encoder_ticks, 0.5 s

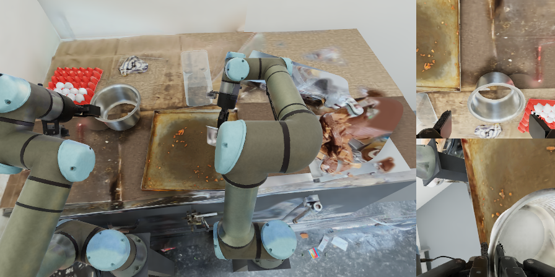R joints 86 -72 89 -67 -80 102, 421 -119 194, -63 22 -75, 70 -25 -67, 10. L joints 72 -127 111 -103 -82 -15, 373 329 431, 48 -1 -88, 1 100 0, 87. Camera -111 -47 1051, 51 -2 -86, -6 -100 -1
3026,1234,3064,1284,1137,3214,10,2868,606,3316,875,1110,1882,87

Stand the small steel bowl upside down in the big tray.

3130,1362,2985,1512,1345,3223,0,2868,606,3316,875,1110,1882,87
